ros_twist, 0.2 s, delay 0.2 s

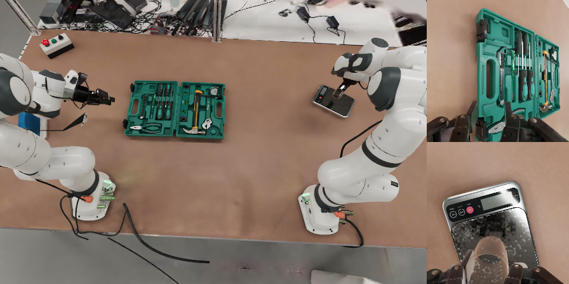R 556 -667 91, 0 -1 -100, 72 -69 1, 45. L 395 494 141, 23 -69 -69, 1 -70 71, 39. Camera -257 -22 1172, 41 0 -91, 5 -100 2

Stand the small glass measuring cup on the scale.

right_twist: {linear: {x: -0.005, y: 0.005, z: -0.072}, angular: {x: 0.00, y: 0.00, z: 0.00}}
right_gripper: {position: 0.005}
left_twist: {linear: {x: 0.000, y: 0.000, z: 0.000}, angular: {x: 0.00, y: 0.00, z: 0.00}}
left_gripper: {position: 0.039}
